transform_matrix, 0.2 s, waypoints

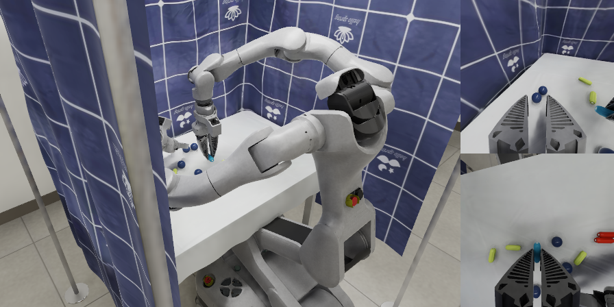R 489 68 75, 1 -7 -100, 18 98 -7, 16. L 643 102 65, 34 -75 -56, -91 -41 0, 48. Camera -465 763 889, 63 -53 -56, -65 -76 0
right matrix: -0.983 0.184 0.010 0.489 0.183 0.981 -0.069 0.068 -0.022 -0.066 -0.998 0.075; gripper: 0.016
left matrix: 0.230 -0.910 0.344 0.643 -0.512 -0.414 -0.752 0.102 0.827 -0.003 -0.562 0.065; gripper: 0.048

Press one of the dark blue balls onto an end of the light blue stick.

right matrix: -0.982 0.186 0.008 0.489 0.185 0.981 -0.065 0.068 -0.020 -0.062 -0.998 0.075; gripper: 0.001
left matrix: 0.230 -0.911 0.343 0.648 -0.514 -0.413 -0.752 0.095 0.827 -0.003 -0.563 0.048
